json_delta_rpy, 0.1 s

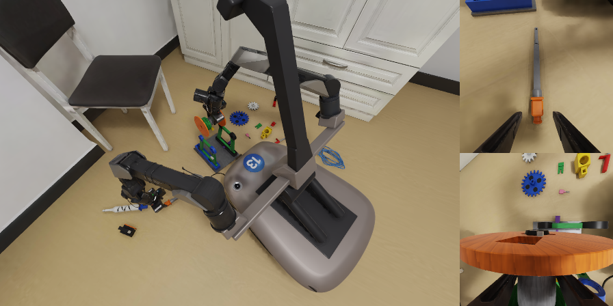R 380 -1 278, 25 1 -97, -97 6 -25, 46. L 291 446 62, -5 -31 -95, -99 14 1, 45. Camera -182 429 1061, 38 -38 -85, -71 -71 0

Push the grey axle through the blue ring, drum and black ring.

{"right": {"position": {"x": -0.1, "y": 0.4, "z": -0.4}, "grip": 0.00}, "left": {"grip": 0.46}}
